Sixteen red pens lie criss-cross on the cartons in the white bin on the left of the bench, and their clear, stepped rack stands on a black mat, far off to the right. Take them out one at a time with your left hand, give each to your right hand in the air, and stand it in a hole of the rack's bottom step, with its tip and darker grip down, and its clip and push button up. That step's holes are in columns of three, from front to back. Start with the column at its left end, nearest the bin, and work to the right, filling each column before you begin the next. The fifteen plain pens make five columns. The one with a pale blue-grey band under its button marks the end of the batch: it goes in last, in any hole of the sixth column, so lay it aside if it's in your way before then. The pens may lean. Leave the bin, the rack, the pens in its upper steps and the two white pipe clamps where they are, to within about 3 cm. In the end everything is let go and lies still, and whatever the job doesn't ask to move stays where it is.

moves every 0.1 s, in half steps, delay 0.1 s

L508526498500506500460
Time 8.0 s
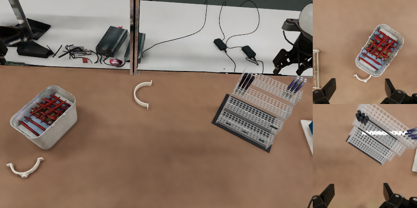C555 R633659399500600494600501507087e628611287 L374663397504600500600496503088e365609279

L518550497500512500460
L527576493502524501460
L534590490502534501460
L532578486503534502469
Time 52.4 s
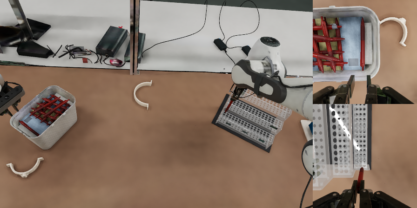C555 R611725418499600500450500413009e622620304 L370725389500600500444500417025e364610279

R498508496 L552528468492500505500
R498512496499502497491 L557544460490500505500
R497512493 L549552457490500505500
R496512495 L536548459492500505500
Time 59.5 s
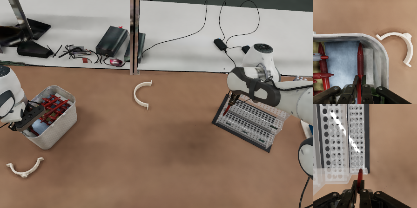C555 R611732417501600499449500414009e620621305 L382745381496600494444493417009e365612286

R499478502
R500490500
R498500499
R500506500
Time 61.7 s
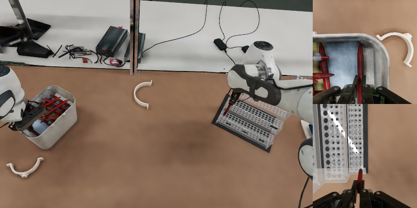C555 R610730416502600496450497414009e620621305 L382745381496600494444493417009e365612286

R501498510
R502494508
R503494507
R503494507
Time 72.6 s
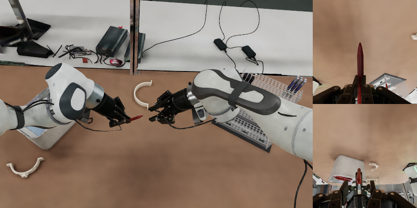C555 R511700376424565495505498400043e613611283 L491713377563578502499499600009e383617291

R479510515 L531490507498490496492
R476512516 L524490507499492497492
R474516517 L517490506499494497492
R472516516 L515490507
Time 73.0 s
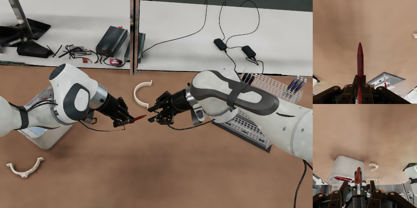C555 R510701376424565495505498400043e613611283 L494713378563577502497500600009e384618292

R474514517 L512490507
R477510519 L512490507
R480506518 L511492504
R481504519 L508496502
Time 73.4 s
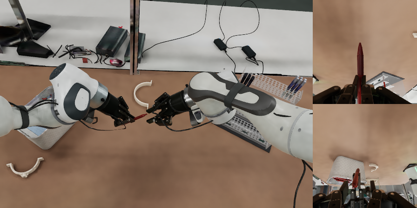C555 R509702376424565495505498400043e612611284 L495712378564577502496500600009e384618292

R481504519 L504498500
R484504516
R488506512
R493504508
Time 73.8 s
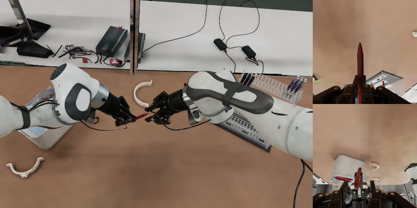C555 R507703378424564496505499400043e612612286 L495712378564577503495500600009e385618292

hold
hold
R502496497
R503496495
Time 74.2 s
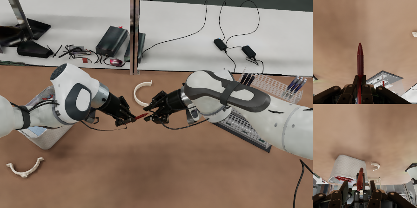C555 R506703379423564496505499400043e611613287 L495712378564577503495500600009e385618292

R505496496
R505496496
R505496496
R505496496
R505496496
R505496496
R500500496
R496504495
R494506494
R496506495
R498506496
R499506497
R499506497
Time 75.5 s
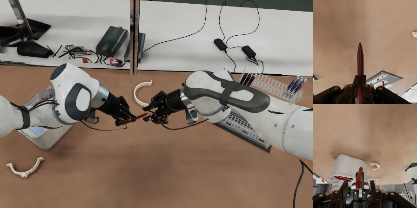C555 R505703378423564496505500400043e611613287 L495712379564577503495500600009e385618292

R499508497
R499508497
R501506498
R500504500
R500502500
hold
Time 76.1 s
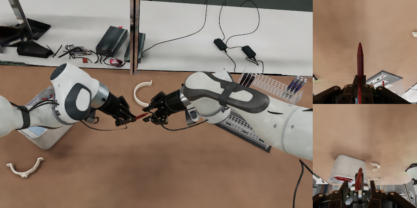C555 R505704378423564496505499400043e611613287 L495712379564577503495500600009e385618292

hold
R500502500500498500460
R499502502500498500460
R499502502500498500460
R499502502500498500475
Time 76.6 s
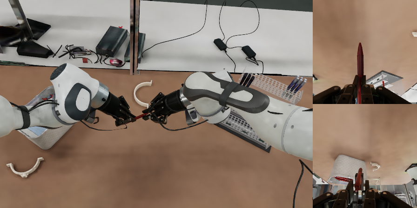C555 R506704378424564496504500400018e611613287 L496712378564577503495500600009e385618292

R499502497500498500490
R498502496500498500491
R498502496500498500491
R498502496500498500491
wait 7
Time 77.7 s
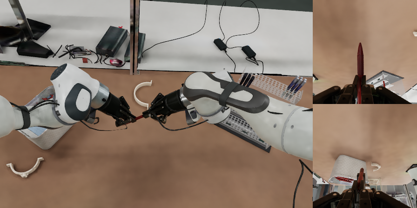C555 R505704378424564497505500400009e611613287 L495712378564577503495501600009e385618292

hold
hold
hold
L498498503
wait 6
L499498502500500500517
L499498502500500500517
L476484504500500500517
R502498504 L455468501500500500507
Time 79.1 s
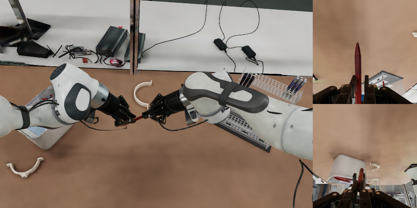C555 R505704377423564495506499400009e611613287 L495712379564577503494501600026e384617292

R523488509 L430466500507508504500
R540482510 L405468503514516508500
R548482510 L408480498514518511500
R576474525500506493491 L423496477513526513500
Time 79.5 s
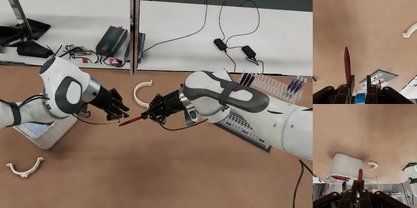C555 R505703377423563493507498400009e611613287 L484706385564576507497494600025e381616289

R600468532500510488491 L443510463516534516500
R603464531501510487491 L462516458513532517500
R610464531496516479491 L460520462514536520500
R614468529494520471491 L453522465517538522500
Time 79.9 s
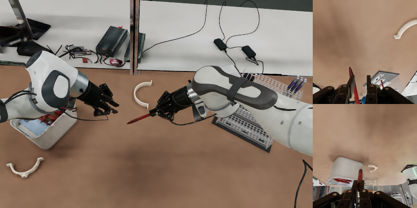C555 R515701380426566492507496400009e614612286 L477705386562578507510484598025e378614286

R599472525494520471491 L455522466515534521500
R600472528494522471491 L450522467515536521500
R604472532494524468491 L448522466516540524500
R594474533495522474491 L453520465513536522500
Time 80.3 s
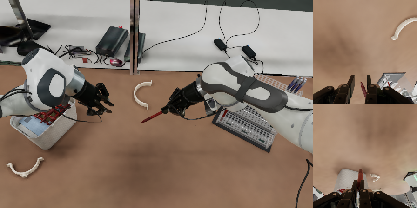C555 R528701382436577493500491400009e616611283 L470706386558581506525475593025e377613286

R597470537496524472491 L451520468513536522500
R601468542497524470491 L449522469514540523500
R588468539497522475491 L454522468513536522500
R592466541498524473491 L450522470512538523500
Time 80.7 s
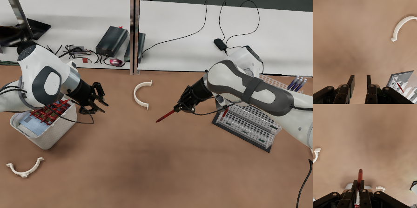C555 R540700385447585493491487401009e617610282 L464707387554584505541468586025e376613285

R599466545499526471491 L448522471513540524500
R587468541499524474491 L453520469510536522500
R592466541499524474491 L450518470513536522500
R598466543501526471491 L448520471513540522500
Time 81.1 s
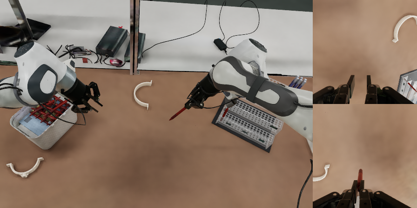C555 R551700389459591494482485403009e618610282 L458708388549587505555464575025e375612284

R587466541501524475491 L453520469510536522500
R591466543502524473491 L449520469510538522500
R597466544503526472491 L445520471512540523500
R584468543504524474491 L452518471510536522500
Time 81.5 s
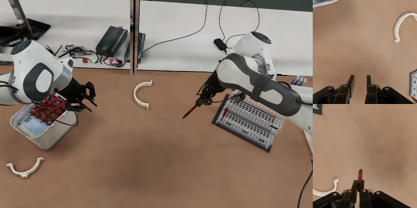C555 R561698391470595495473486405009e619610282 L453709389545589505567463564025e374612284

R587468545505524473491 L449518472509538524500
R592470548506526471491 L447520473509540524500
R582472547506524475491 L452518471507536523500
R586474552506524475491 L448518474507538523500
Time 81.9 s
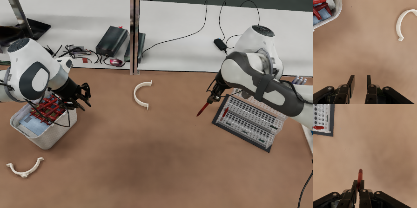C555 R575696394485599496462491408009e620610283 L445710390540592504580463547025e374612284

R594476554507524474491 L445518474507540523500
R585478553507522474491 L451518473507538520500
R585478556507520481491 L450516475505538522500
R589476558508516486491 L448518474507540523500
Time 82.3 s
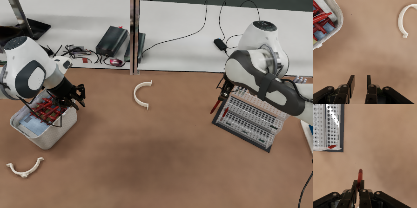C555 R586695397497600497455496411009e620610284 L439711391535594504589465531025e373612283

R590476556508514491491 L453516474505538522500
R597476556507510492491 L450516475505538522500
R600474555506508494491 L447516475504540524500
R594476554507504497491 L449516476504538524500
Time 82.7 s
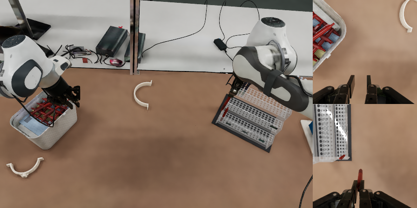C555 R596694401499600497451497413009e622611286 L434712392531595503594469516025e372611283

R597478556507502497491 L446514477504540524500
R599482557507502497491 L446514477504540524500
R591484555507502497491 L451514477503538523500
R581508556507502497491 L448514478503540523500
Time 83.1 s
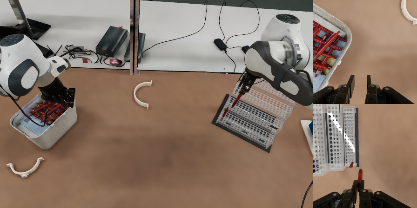C555 R609694405500600497450497413009e623611288 L428713393525597503597475498025e371611283

R571532557507502497491 L444514480503544523500
R554536554507502497491 L450512479501538522500
R534552553508502498491 L449512481501538522500
R516564551510500499491 L449512481501540522500
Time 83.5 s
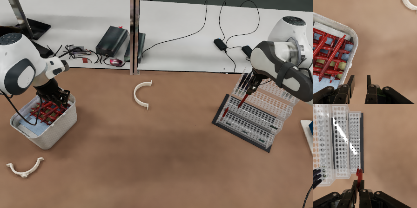C555 R618701409500600496450496414009e625613293 L420715394520598502596481478025e371611284

R507562546510500499491 L451512480501538522500
R503570542510502499491 L446512481500542523500
R499574537510502499491 L443512482499544525500
R498556531510502499491 L451510480498538522500
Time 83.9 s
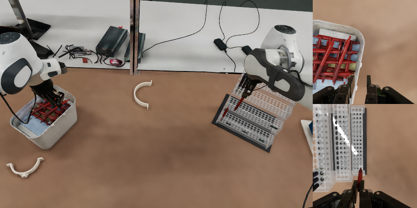C555 R618711412501600496450496413009e624616297 L415716394515599502592487462025e370611284

R499550529510502499491 L447510484498540522500
R500540528510502499491 L445512486498542522500
R502528527512504500491 L450510486498536522500
R503520525512504500491 L453510486498528520500
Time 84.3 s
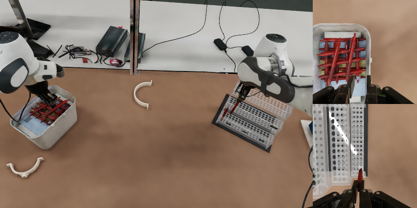C555 R616721414501600495451496413009e623618301 L408716395509600502584493446025e369611284

R503512525512504500491 L457510486497522517500
R504504524510504499491 L461512484495518516500
R504500524510504499491 L464512483496514514500
R504500524510504499491 L466512482496512514500
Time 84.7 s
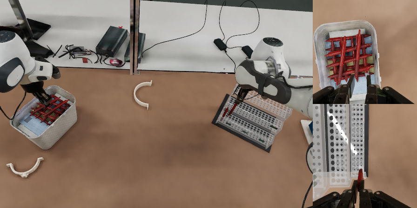C555 R616725414501600495451496413009e623619303 L402717396506600502579496438025e368611284

R506500525512504500491 L469512481496512514500
R506500525512506500491 L472512481496512514500
R506500525512506500491 L472512481496512514500
R505498522510506499491 L477512479495510513500
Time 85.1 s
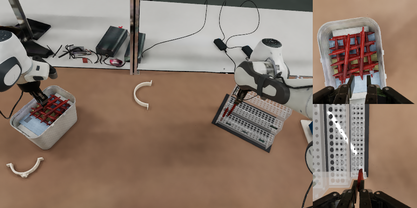C555 R616726414501600496451497413009e623619303 L399717397506600502577497436025e368612284

R505494522510506499491 L482512480495508513500
R505492522510506499491 L487512478495506513500
R507490523510506499491 L490512478496506511500
R507490523510506499491 L490512478496506511500
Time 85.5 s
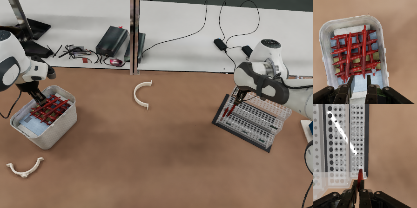C555 R615727415501600496451497413009e623620303 L398717397505600502576497435025e368612284

R508492519509504501491 L490512478496506511500
R507494511505504499491 L495508481497506510500
R509496505 L501504487498504508500
R507496500 L505500491
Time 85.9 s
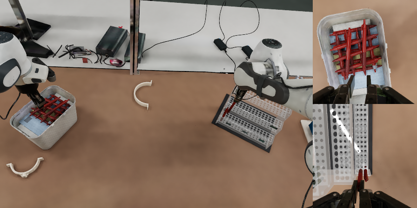C555 R615726417501600500450500414009e623620303 L396719395501600500574499433025e368612284

R505498499 L503498495
R504498498
hold
hold
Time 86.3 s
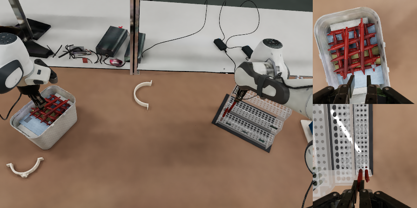C555 R616726417501600500449500414009e623620303 L397719394500600500574500432025e368611284

hold
hold
hold
hold
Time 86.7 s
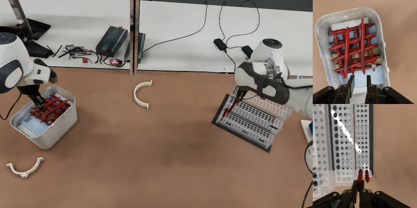C555 R616726417501600500449501414009e623620303 L397719394500600500574500433025e368611284

hold
R499498497
R496500500 L517514522
R493504500 L535526542
R492504502 L542528546
R489508503497500501491 L556548562
R488510504 L557560569
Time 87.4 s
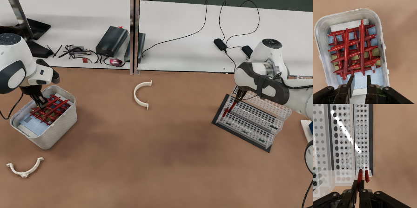C555 R616726417501600500449501414008e623620303 L399720395498600500574501433025e369612286

R487510506 L550560568
R487512506496498500491 L541564560
R488514509 L531560549501502494500
R488516509 L525554540
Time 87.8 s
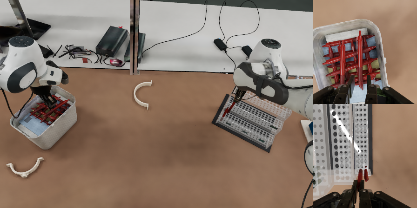C555 R615726417501600500449501414008e623620303 L404727400498600499574501433025e370616294

R489518510 L519546535
R490518513494500499491 L516538531
R490516513494500499491 L516534528
R491514515 L514530527
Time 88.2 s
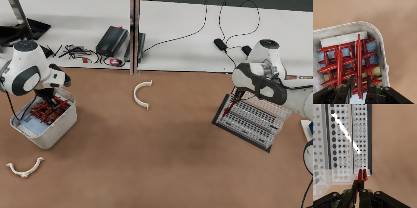C555 R614727417502600499450500414008e622620304 L405733402499600499574500432025e370619297

R490512517 L512532526
R491512518 L513532524
R490512520 L512534523
R491510518 L512528523
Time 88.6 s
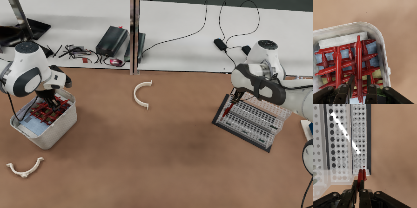C555 R614728417502600499450500414008e622620304 L405735402499600499574500432025e370619299

R491510518 L510524522
R493508519 L510518522
R493508519 L510516522
R495506520 L510516522
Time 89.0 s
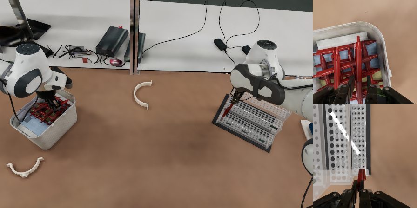C555 R613729417502600497450499414008e622621305 L405736402499600499574500432025e370620299

R496502519 L510516522
R497498512 L509514520
R499494506 L507510516
R500494500 L505504510
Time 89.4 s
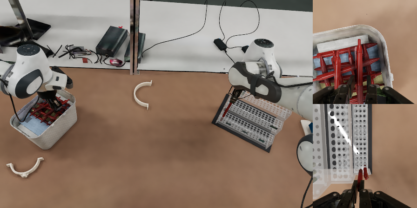C555 R612730420502600497450498414008e622623308 L406738404500600500574500432025e370621301

R500494496 L503500507
R501496494
R501498494
R501498494 L498498496
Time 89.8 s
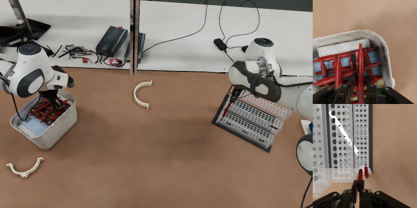C555 R612730420502600497450498414008e621623308 L407739405501600500574500432025e370622302

R501498494 L498498496
R501498494 L498498496
R501498494 L498498496
R501498494 L498498496
R501498494 L498498496
R501498494 L498498496
R501498494 L498498496
R501506494 L498498496499500502475
R502516492 L498498496499500502475
R501526494 L499498495499500502476
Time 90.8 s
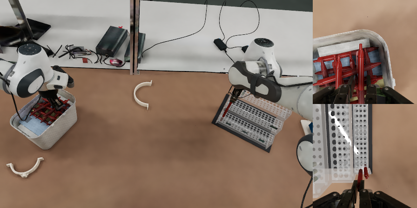C555 R613730419502600496450498414009e622623308 L407739406500600500574500432009e370622302

R501532498 L499500495499500502491
R501532503 L500498496499500502491
R500526504 L500498496500500500491
R498528503 L500500496
